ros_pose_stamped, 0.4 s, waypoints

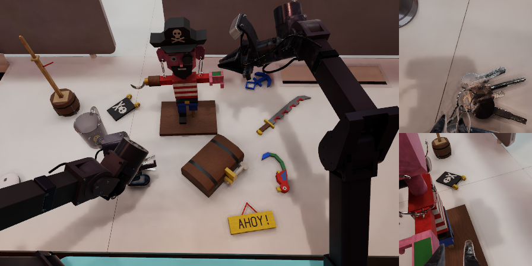R 510 -65 211, 15 88 -45, 97 -23 -12, 15. L 279 196 48, 56 16 -81, 26 -97 -1, 10. Camera -21 -14 690, 54 2 -84, 2 -100 -1
right_pose: {position: {x: 0.5100, y: -0.0653, z: 0.2106}, orientation: {x: -0.688, y: -0.503, z: -0.377, w: 0.362}}
right_gripper: {position: 0.0147}
left_pose: {position: {x: 0.2789, y: 0.1964, z: 0.0479}, orientation: {x: -0.944, y: -0.124, z: -0.303, w: 0.043}}
left_gripper: {position: 0.0097}

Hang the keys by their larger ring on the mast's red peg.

right_pose: {position: {x: 0.5100, y: -0.0645, z: 0.2096}, orientation: {x: -0.688, y: -0.505, z: -0.375, w: 0.361}}
right_gripper: {position: 0.0153}
left_pose: {position: {x: 0.2904, y: 0.1959, z: 0.0334}, orientation: {x: -0.945, y: -0.122, z: -0.302, w: 0.036}}
left_gripper: {position: 0.0089}
